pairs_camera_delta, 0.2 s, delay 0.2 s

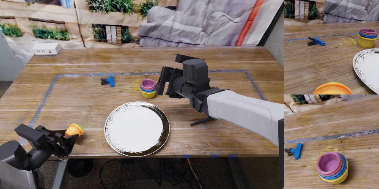R 87 -19 695, -35 -31 88, 91 9 40, 74. L -262 149 657, 42 -58 69, 91 25 -34, 45. Camera 626, -2 -70 -72

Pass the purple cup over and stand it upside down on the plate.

R: position x=-4 y=-7 z=+21 rotation rx=+5.1 ry=+5.6 rz=-12.4 grip=+1 | L: position x=+4 y=+6 z=+9 rotation rx=+0.3 ry=-0.5 rz=+2.6 grip=-18
